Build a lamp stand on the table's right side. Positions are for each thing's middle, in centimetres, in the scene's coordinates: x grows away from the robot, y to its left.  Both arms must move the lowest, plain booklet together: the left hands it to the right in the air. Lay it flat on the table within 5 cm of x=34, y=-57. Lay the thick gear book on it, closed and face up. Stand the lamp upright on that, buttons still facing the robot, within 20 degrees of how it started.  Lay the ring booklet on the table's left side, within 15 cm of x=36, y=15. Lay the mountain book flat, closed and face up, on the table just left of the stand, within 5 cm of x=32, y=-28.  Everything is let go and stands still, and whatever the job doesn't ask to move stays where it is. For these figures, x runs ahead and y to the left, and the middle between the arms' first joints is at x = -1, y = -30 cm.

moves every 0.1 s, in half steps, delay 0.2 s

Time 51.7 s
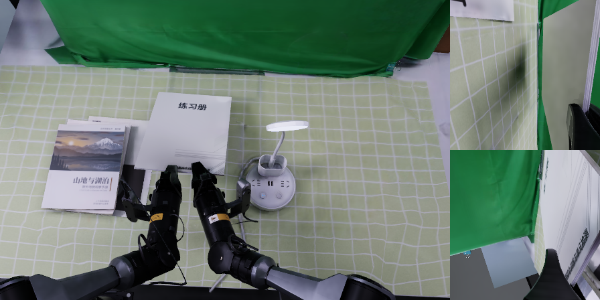C567 R482702321464538585499591459037 L466697322504539592505408539005

R497504508498500502473
R500504504498500502489
R502502502
R502502502
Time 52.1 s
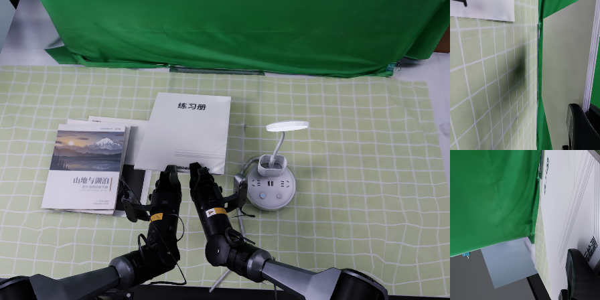C567 R481703323463538585499591458005 L466697322503539592504408539005

hold
L502500500500502500535
L502500500500502500535
L502504498500502502525
R504488504 L500510496498502502506
R502484504 L500510496
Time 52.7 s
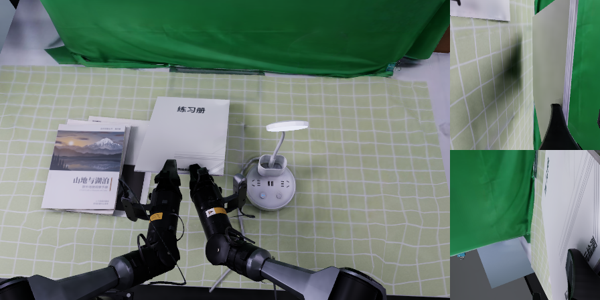C567 R481706323463541583499590456005 L466695322504537593504407537036

R502486504 L498510498
R502486504 L498510496
R502486504 L471508484496500500505
R502488504 L442504472496500500505
R502488504 L409496464
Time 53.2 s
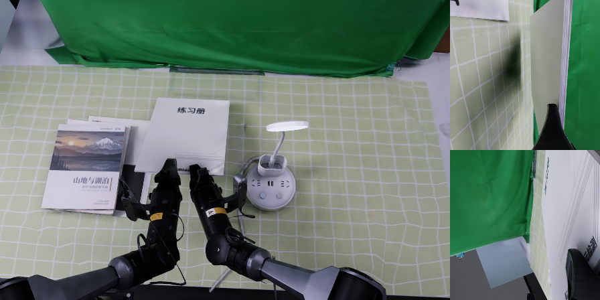C567 R481706323463541583499590456005 L466695322504537593505407537040

R500490502 L391490462
R508440499508498501496 L394490478491514517493
R516390499516496501496 L405494495484526533493
R520352499522496502496 L425502513479536546489
